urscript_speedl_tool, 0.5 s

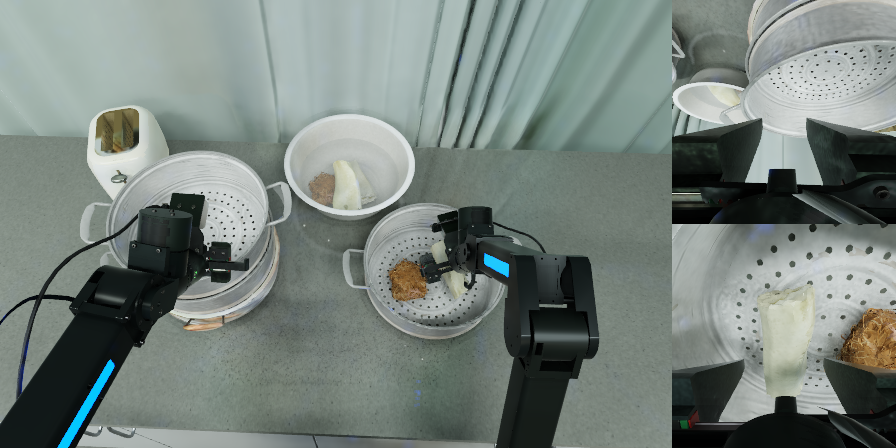R 249 898 466, -1 92 40, -96 10 -25, 83. L -212 642 354, 6 76 65, -100 0 9, 40. Camera 949, -1 84 54, 100 1 0

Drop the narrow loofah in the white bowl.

speedl(in_tool([0.012, 0.003, 0.030, 0.00, 0.00, 0.00]), a=5) # right
rq_move(1) # right
speedl(in_tool([0.000, 0.000, 0.000, 0.00, 0.00, 0.00]), a=5) # left
rq_move(133) # left
